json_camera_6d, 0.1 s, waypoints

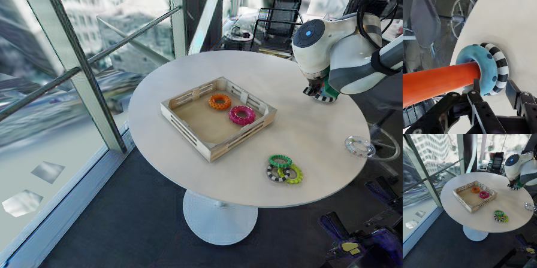R 457 -180 731, 60 17 78, -56 79 25, 40. Camera 479, 1 -69 -73
{"arm": {"position": [0.457, -0.180, 0.731], "rotation": [0.581, 0.583, -0.569, -0.555, 0.794, 0.247], "gripper": 0.040}}

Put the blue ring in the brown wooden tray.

{"arm": {"position": [0.458, -0.178, 0.742], "rotation": [0.577, 0.600, -0.554, -0.569, 0.782, 0.254], "gripper": 0.040}}
